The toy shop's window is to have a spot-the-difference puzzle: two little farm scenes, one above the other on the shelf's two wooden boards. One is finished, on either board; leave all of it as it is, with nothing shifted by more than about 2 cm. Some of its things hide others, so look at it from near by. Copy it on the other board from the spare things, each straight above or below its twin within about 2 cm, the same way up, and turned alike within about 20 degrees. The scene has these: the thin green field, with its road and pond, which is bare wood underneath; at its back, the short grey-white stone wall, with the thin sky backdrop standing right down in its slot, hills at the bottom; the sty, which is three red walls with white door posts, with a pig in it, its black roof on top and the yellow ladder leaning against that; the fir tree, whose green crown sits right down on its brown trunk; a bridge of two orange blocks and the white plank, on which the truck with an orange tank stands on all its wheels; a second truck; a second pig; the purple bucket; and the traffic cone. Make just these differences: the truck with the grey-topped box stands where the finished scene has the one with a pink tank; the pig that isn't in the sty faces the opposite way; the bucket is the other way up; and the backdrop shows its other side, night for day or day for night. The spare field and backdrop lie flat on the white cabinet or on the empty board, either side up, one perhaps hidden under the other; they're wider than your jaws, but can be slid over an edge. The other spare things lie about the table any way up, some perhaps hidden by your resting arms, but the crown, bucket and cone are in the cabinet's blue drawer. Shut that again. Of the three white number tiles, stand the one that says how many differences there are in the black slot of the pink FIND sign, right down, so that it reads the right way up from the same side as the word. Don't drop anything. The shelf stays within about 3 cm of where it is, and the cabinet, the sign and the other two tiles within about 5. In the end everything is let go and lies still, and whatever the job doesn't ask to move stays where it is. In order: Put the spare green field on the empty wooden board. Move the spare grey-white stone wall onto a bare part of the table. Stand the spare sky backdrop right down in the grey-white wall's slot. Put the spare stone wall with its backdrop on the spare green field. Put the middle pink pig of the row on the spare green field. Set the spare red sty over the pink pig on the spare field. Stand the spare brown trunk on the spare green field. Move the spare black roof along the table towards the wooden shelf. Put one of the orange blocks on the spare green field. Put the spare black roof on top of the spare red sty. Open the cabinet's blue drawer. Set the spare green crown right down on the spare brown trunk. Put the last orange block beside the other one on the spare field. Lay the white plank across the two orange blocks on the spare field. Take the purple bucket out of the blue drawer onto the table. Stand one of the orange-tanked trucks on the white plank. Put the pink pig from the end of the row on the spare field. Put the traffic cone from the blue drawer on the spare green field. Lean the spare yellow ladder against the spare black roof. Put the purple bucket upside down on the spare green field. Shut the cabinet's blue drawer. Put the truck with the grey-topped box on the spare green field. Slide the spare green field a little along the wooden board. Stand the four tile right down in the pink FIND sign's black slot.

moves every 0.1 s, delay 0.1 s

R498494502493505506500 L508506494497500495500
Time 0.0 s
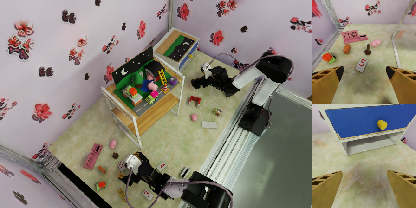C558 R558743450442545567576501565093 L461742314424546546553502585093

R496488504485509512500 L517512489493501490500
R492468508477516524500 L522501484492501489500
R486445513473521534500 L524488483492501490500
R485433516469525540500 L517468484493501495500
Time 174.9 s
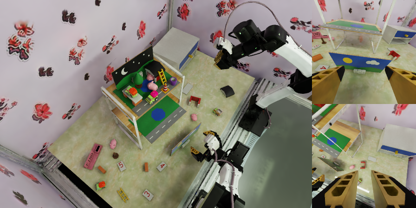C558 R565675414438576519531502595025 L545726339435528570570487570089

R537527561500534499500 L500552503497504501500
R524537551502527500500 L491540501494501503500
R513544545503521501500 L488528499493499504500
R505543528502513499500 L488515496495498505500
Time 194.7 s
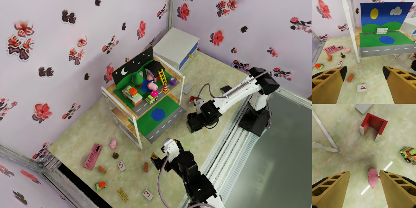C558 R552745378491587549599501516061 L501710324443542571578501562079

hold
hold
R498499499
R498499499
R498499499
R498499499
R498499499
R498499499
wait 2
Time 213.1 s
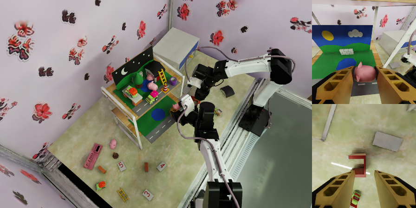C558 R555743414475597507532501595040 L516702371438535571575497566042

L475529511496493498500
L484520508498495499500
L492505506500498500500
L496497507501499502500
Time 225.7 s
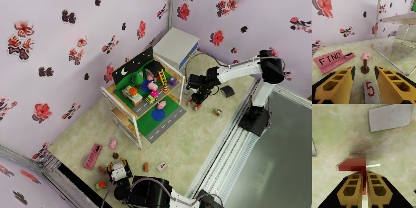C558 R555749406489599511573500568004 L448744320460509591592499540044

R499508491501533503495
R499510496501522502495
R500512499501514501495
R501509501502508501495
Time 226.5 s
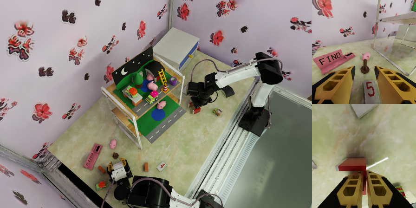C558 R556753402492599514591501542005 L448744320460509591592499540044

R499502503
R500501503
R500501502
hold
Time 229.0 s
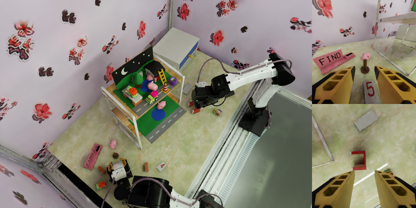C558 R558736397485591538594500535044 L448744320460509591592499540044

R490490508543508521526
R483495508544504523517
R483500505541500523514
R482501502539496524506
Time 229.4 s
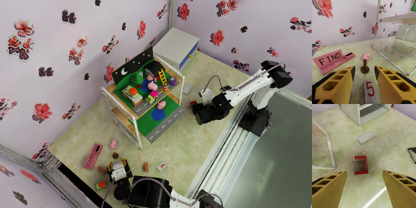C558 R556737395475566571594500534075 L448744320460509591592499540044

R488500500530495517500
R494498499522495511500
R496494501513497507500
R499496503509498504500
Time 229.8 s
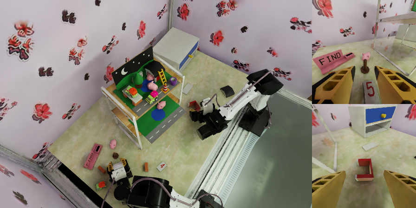C558 R554741394463541584592501540079 L448744320460509591592499540044

R500497505506499502500
R500497504505500501500
R500496503504500500500
R500495503504500500500
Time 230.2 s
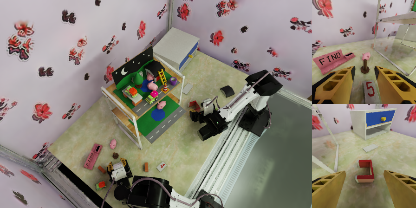C558 R554742394462537585591503540079 L448744320460509591592499540044

R500495502503500500500
R500495502503500500500
R500495502503500499500
R500496502
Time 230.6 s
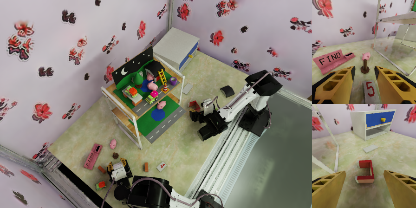C558 R554741394461536585591503540079 L448744320460509591592499540044

R500497502
R500498501
hold
hold
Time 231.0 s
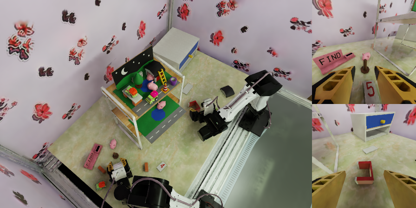C558 R554741395461534586591502541079 L448744320460509591592499540044

hold
hold
hold
hold
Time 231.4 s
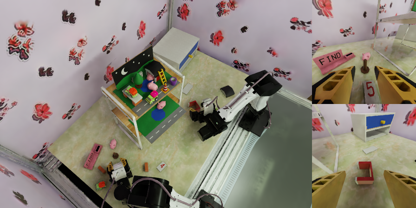C558 R554740395462534586591501541079 L448744320460509591592499540044

R498505499
R496510498500499501500
R495519498
R494526497
R496529498
R500528500499499501500
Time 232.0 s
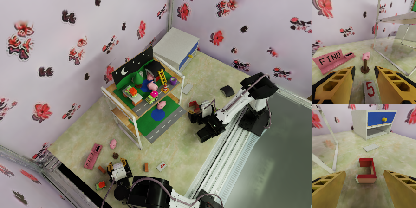C558 R553746394462534586591499541079 L448744320460509591592499540044

R502521501500499501500
R502515501
R501510501
R502506501
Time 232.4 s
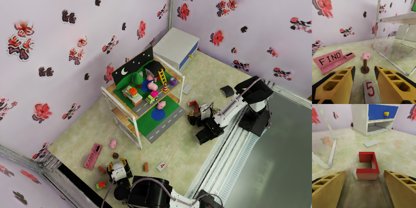C558 R553751394462534586591498541079 L448744320460509591592499540044

R502504501
R502504501
R502504502
R503504502
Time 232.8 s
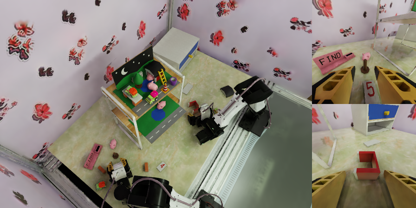C558 R553752394461534586591499542079 L448744320460509591592499540044

R502503501
hold
hold
hold
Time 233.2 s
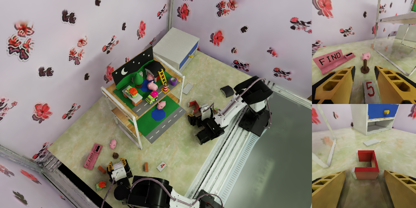C558 R553753394461534585591500542079 L448744320460509591592499540044

hold
hold
R501500500500500499460
R501500500500500499460
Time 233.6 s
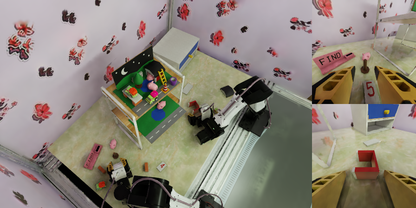C558 R553753394461534585591500542070 L448744320460509591592499540044

R501500500500500499477
R501500501500501499491
R501500501500501499491
R501500500500500499491
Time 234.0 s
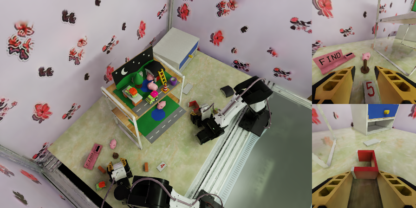C558 R553753394461534585591500542047 L448744320460509591592499540044

R498488499501500498490
R496476499501500497490
R496462496500499495490
R498452493499498495490
R499437487498495495490
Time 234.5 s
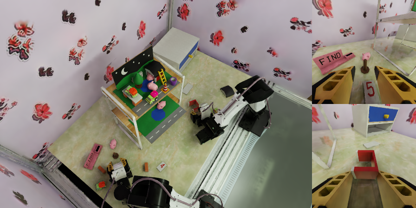C558 R553748394462533586591495542047 L448744320460509591592499540044

R500430482497493494490
R500425476497490495490
R500423475496488496490
R497426474496487498490
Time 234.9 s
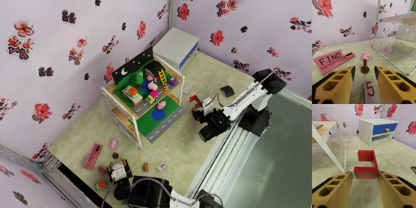C558 R550728388456535582587496549047 L448744320460509591592499540044

R492429473495487500490
R479438467495487503490
R468444461494487505490
R461448460494487506490
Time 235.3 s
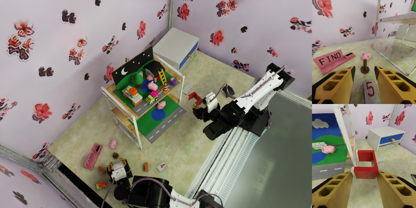C558 R545707379444536575580500560047 L448744320460509591592499540044

R456451460495488506490
R449462468496489506490
R443469477496491506490
R446490493498493503490
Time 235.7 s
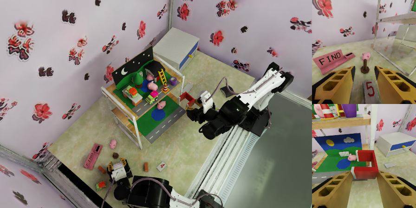C558 R533694369435535568573504568047 L448744320460509591592499540044

R447504507499495500490
R455511516500497499490
R461511518500497500490
R473506512499497502490
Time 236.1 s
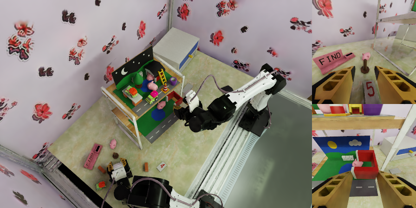C558 R520696373436535568573498569047 L448744320460509591592499540044

R481499507497498504490
R485498499496497505490
R487501494496497505490
R488502494496498505490
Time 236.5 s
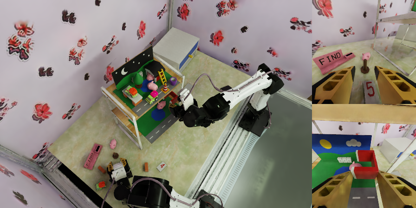C558 R517698376437534569572494569047 L448744320460509591592499540044

R490501495495498505490
R491499496495498506490
R492496496495498506490
R492495496495498506490
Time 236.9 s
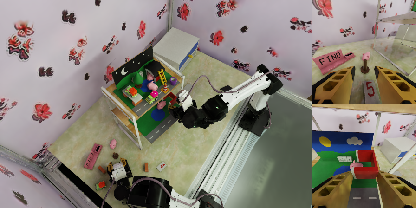C558 R516700376437534569572493569047 L448744320460509591592499540044

R491493496494499506490
R492494497495499506490
R494494498496499505490
R495494499497500504490
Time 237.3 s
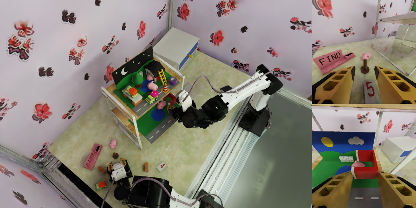C558 R515700375435535568571496570047 L448744320460509591592499540044

R498496500498500502490
R499497500
R500496500
R500496500
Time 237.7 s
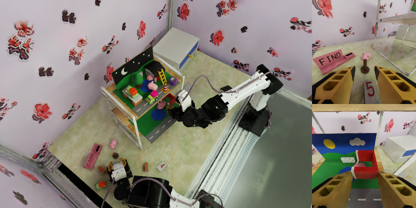C558 R514700375434535567571499570047 L448744320460509591592499540044

R500496500
R500496500
R500497500
hold
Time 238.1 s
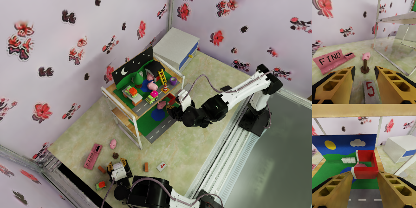C558 R514699375434534567571500570047 L448744320460509591592499540044

hold
R502501501
R502501501
R502501501
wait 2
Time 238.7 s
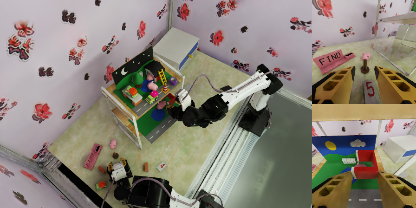C558 R514698375434535567571500570047 L448744320460509591592499540044

hold
hold
R497500500500499501490
R493500501500499502490
R490503503500498503490
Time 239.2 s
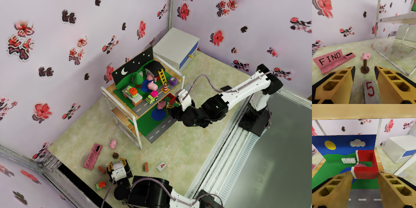C558 R514698375434535567571500570047 L448744320460509591592499540044

R488506506501497503490
R489513507501497502490
R490516507501497502490
R492515503501498503490
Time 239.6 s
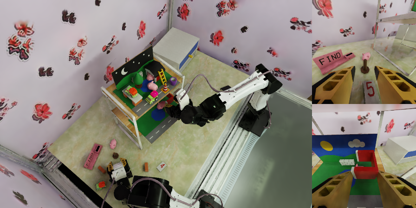C558 R512701378434533567571500570047 L448744320460509591592499540044

R494517501500498502490
R495518498
R496521498
R496522498
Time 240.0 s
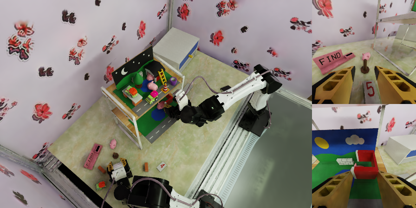C558 R511704379433532567571501571047 L448744320460509591592499540044

R496523498
R496521498501498499490
R497520498
R497518498502498498490
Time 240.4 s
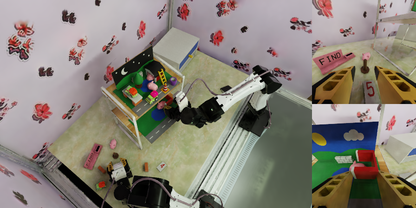C558 R511707379432532567571502571047 L448744320460509591592499540044

R497515498
R496514498
R497514499
R497514499
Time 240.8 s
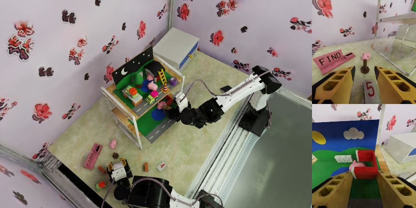C558 R511708379432531566570502571047 L448744320460509591592499540044

R497514499
R498512498
R498507499
hold
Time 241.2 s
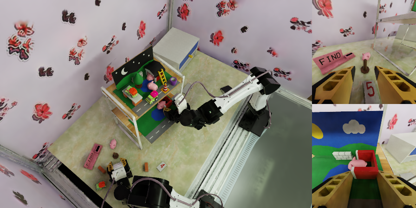C558 R511711379432532566570499572047 L448744320460509591592499540044

hold
hold
hold
hold
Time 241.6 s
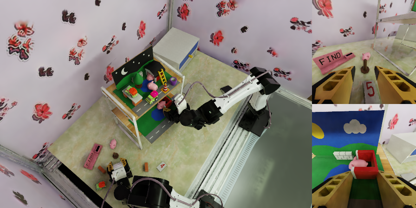C558 R510711379432532566569500572047 L448744320460509591592499540044

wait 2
R500501500
R500502500
R500502500500500500514
R500502500500500500513
R500502500500500500510
R500500500
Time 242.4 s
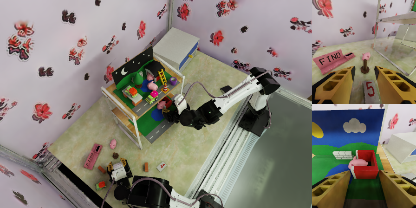C558 R510712379432532566569500572060 L448744320460509591592499540044

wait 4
R506489496500501501500
R511477492500503502500
R518474485500503502500
R524470481500504502500
R530462475499503504500
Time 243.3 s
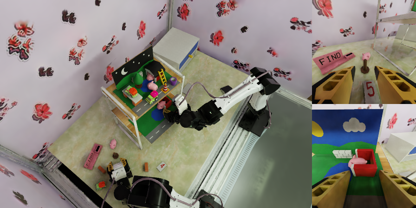C558 R512711377433533566570499571060 L448744320460509591592499540044

R535455476499503506500
R547459491495502503500
R558465505491502499500
R568476530487505492500
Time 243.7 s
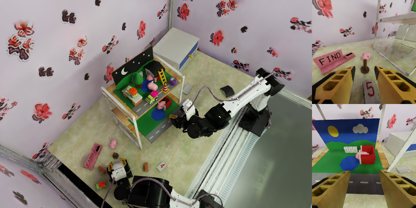C558 R520705368432535565569501572060 L448744320460509591592499540044

R575491546485507486500
R579508552484509480500
R581517554484511477500
R582522549484512474508
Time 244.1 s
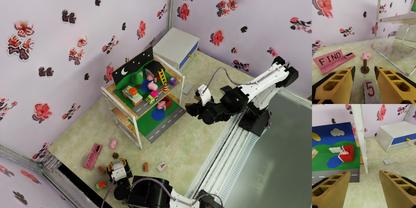C558 R539701380440550562574507567060 L448744320460509591592499540044

R583525545484512473508
R584526542484512471509
R585526539484511470505
R584526534482510469508 L497502503500499500500
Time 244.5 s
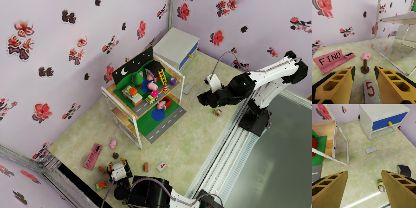C558 R559709396463571559583498555070 L448744320460509591592499540044

R583526530480509469506 L494503506500498500500
R578525524477507471508 L490506515
R573524519474504474505 L486509523
R555521517474500483507 L484512526
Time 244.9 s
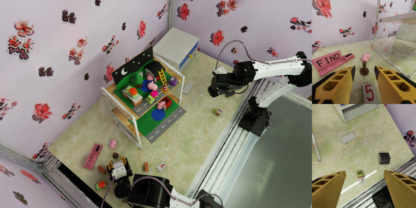C558 R580717409492588547590486542080 L447743323460509591592501540044

R539518517476496491505 L485519524500499498500
R528519518477492496506 L489519516500499497500
R520521521478489499500 L490517511500499497500
R516522525482488504500 L493514505500498497500
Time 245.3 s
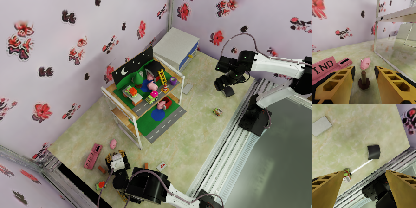C558 R594724420505597525592486537088 L444744330461507592592503539044

R514524527484487507500 L494513503500498497500
R515532524487490508500 L496512501500499497500
R514538522489493508500 L496512501500499497500
R511534508490495505500 L496512501500499497500
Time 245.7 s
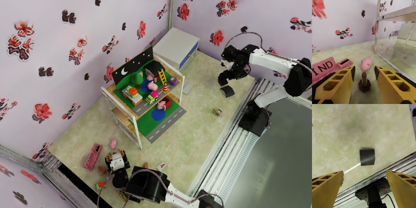C558 R602734431502599510592494538089 L444745331461507592592503539044

R508525498491496503500 L496512501500499497500
R501514494495496503500 L497510500
R499509494496497502500 L498505500
R498504494497498502500 L499500501
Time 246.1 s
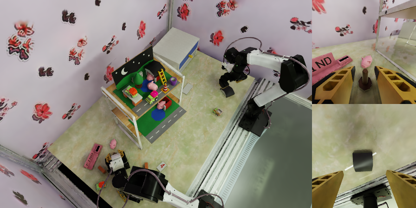C558 R606743432501600503592498540089 L443748331460509591592500540044

R498501494497499502500
R499499493497499502500
R499499492497499501500
R499499492497499501500
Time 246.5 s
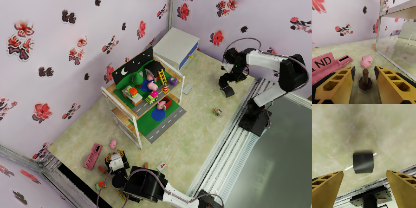C558 R606744433500600503591499541089 L443748331460509591592500540044

R500498492497499501500
R500498492497499501500
R501498493
R501498493
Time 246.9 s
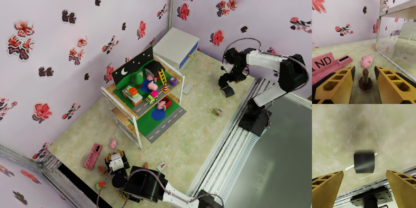C558 R605744432499600502591500541089 L443748331460509591592500540044

R502498494
R502498496
R501498498
hold
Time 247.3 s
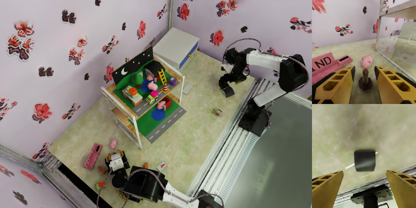C558 R605744431499600500591501542089 L443748331460509591592500540044

hold
hold
hold
L500500499500500500463
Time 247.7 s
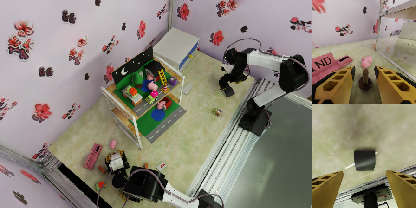C558 R606744431499600500591501542089 L443748331460509591592500540044

L500500500500500500463
L500500500500500500482
hold
hold
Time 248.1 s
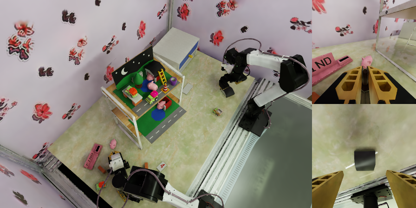C558 R606744431499600500591501542089 L443748331460509591592500540011

hold
L504499495498500498490
L509497490497501496490
L511486485497502495490
L514474483498503495490
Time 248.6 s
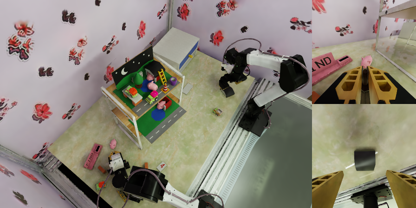C558 R606744431499600500591501542089 L444748331460510591592499540011

L514458472500503496490
L517450463501503496490
L523448460501500495490
L527450464502498493490
